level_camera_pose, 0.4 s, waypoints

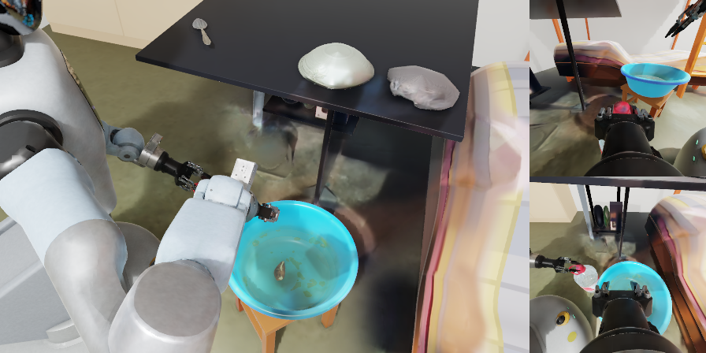R 3 778 625, 25 79 56, 93 -3 -37, 63. L -160 972 872, 87 43 -23, -26 0 -97, 48. Camera 1339, 1 72 69, 100 -1 0
R501694406525579556593497463063 L460743468587543477474500403048

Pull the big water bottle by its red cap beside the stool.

R483708426525586545589499455062 L457747457585543468465499406004
